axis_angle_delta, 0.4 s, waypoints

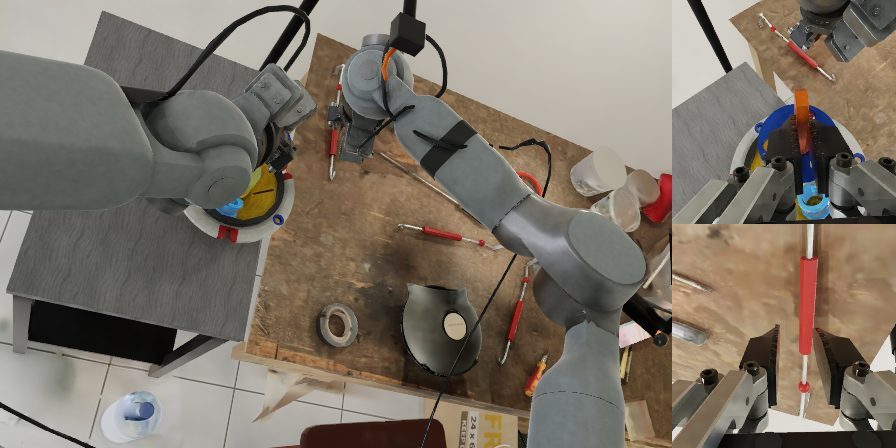R 683 -144 64, 36 -24 -90, -2 96 -27, 24. L 510 35 254, 57 -41 -71, -59 -81 0, 6. Camera 82 235 926, 40 -37 -84, 11 -89 44

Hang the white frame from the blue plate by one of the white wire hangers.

right position: 0.9 -0.3 -4.6; rotation: -0.76 -0.27 0.59 1.8; gripper: 2.4
left position: -0.1 0.0 -0.1; rotation: 0.01 0.97 0.25 0.2; gripper: 0.0
